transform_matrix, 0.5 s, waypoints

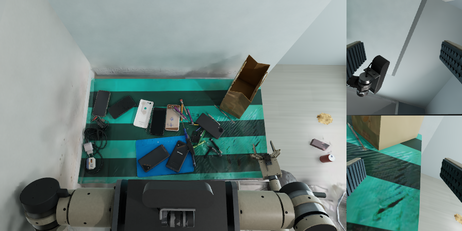R 283 -439 111, 92 2 -38, 15 -94 31, 76. L -111 200 724, 100 -9 -2, 5 36 93, 76. Camera 72 13 1226, 30 0 -95, 2 -100 1
right matrix: 0.353 0.151 0.923 0.283 0.347 -0.937 0.021 -0.439 0.869 0.314 -0.383 0.111; gripper: 0.076
left matrix: 0.076 0.050 0.996 -0.111 0.927 0.364 -0.089 0.200 -0.367 0.930 -0.018 0.724; gripper: 0.076

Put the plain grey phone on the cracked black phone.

left matrix: 0.038 -0.496 0.868 -0.199 0.993 0.119 0.024 0.192 -0.115 0.860 0.496 0.623
